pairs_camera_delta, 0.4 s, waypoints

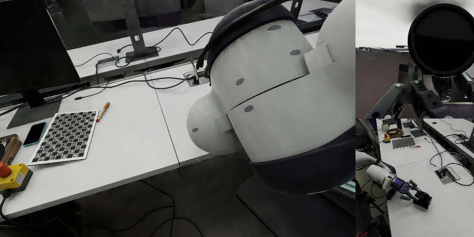R 324 -150 780, 48 -37 79, -88 -21 43, 48. Camera 523, -13 -75 -65

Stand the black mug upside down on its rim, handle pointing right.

position x=+3 y=-7 z=-7 rotation rx=+0.9 ry=+0.7 rz=+0.3 grip=+1
